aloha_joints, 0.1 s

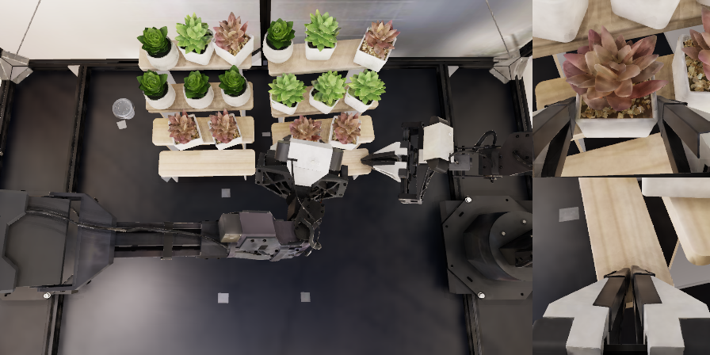R joints -63 2 71 115 52 -163, 168 -209 67, 11 86 -49, 99 -14 -1, 0. L joints 0 40 -15 65 70 -108, 189 -75 129, 85 -14 -50, -16 -99 1, 51. Camera -4 -4 713, 21 0 -98, 0 -100 0
[0.008, 0.690, -0.264, 1.138, 1.217, -1.881, 0.88, -1.097, 0.043, 1.242, 2.013, 0.905, -2.838, 0.00]

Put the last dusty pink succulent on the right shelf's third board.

[0.007, 0.689, -0.264, 1.135, 1.218, -1.877, 1.00, -1.095, 0.048, 1.243, 2.003, 0.889, -2.834, 0.00]
